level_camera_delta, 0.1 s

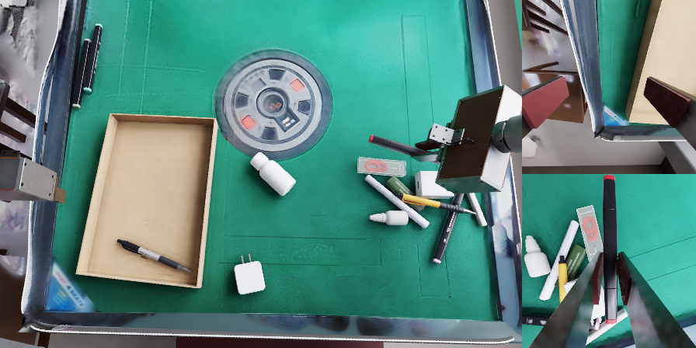R 272 702 211, -39 91 14, 36 1 93, 14. L -395 653 125, -1 100 0, 100 1 -3, 84. Camera 763, -2 97 24, 100 2 0

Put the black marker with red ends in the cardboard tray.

R448468483501500501486 L500500500500500500500
